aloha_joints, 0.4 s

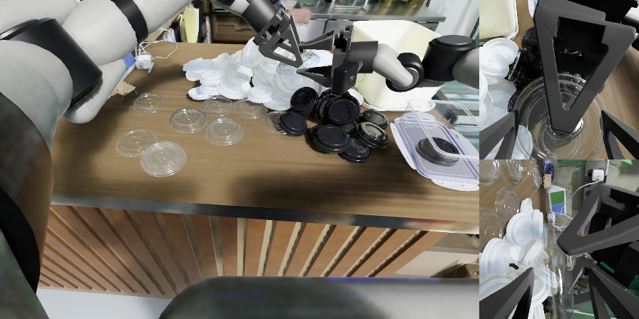R joints -57 55 -50 -92 -22 -45 -2, 562 -66 166, 36 91 -18, 7 17 98, 48. L joints -69 22 -40 -76 27 30 -82, 567 -56 171, -19 -74 -65, -98 19 7, 73. Torso joints 697. Base. Camera 64 62 373, 70 0 -72, 1 -100 1
[-1.212, 0.385, -0.700, -1.330, 0.469, 0.517, -1.436, 0.81, -0.999, 0.953, -0.874, -1.601, -0.384, -0.778, -0.026, 0.53, 0.697, 0.000, 0.000, 0.000]

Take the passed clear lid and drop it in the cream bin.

[-1.212, 0.385, -0.700, -1.330, 0.469, 0.517, -1.436, 0.79, -0.999, 0.942, -0.874, -1.598, -0.385, -0.778, -0.038, 0.15, 0.697, 0.000, 0.000, 0.001]
